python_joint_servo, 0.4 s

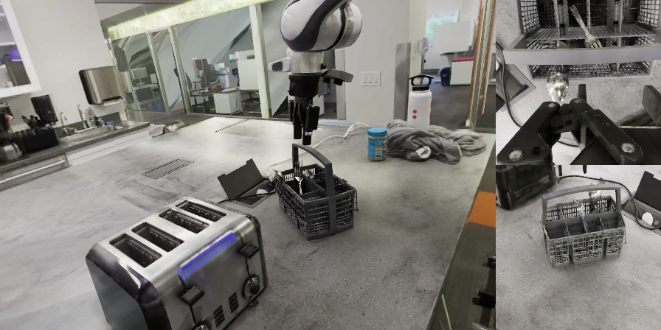R joints -2 18 -12 -104 11 124 -72, 634 -123 255, 7 8 -99, -78 62 0, 59. Camera 229 567 504, 62 -70 -36, -78 -62 -13
arm.servo_j([-0.036, 0.313, -0.207, -1.816, 0.186, 2.167, -1.251])
arm.gripper.move(0.059)

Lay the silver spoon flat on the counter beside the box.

arm.servo_j([-0.126, 0.504, -0.149, -1.606, 0.288, 2.152, -1.468])
arm.gripper.move(0.060)
